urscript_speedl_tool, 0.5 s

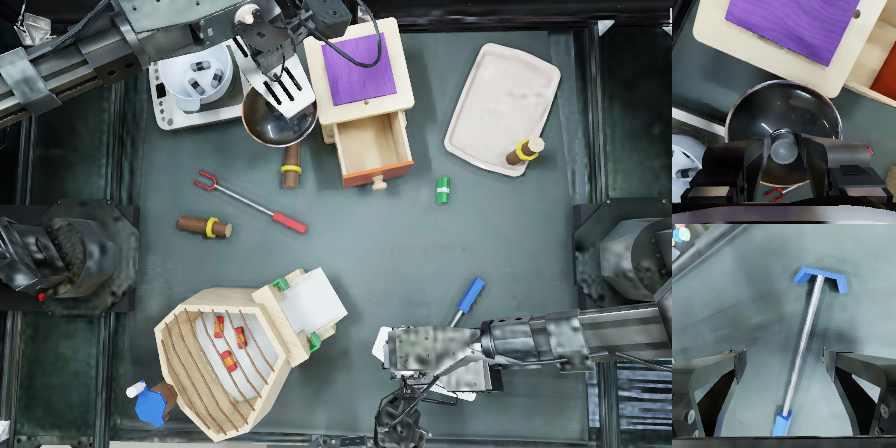R 147 655 -163, 36 89 -29, -84 45 31, 64. L -102 560 234, 5 100 -1, 57 -4 -82, 24. Camera 702, -3 100 9, 100 3 0

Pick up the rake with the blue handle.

speedl(in_tool([0.006, -0.022, -0.042, -0.31, -0.04, 0.00]), a=5) # right
rq_move(2) # right
speedl(in_tool([0.016, 0.118, 0.002, -0.04, 0.03, 0.29]), a=5) # left
rq_move(255) # left
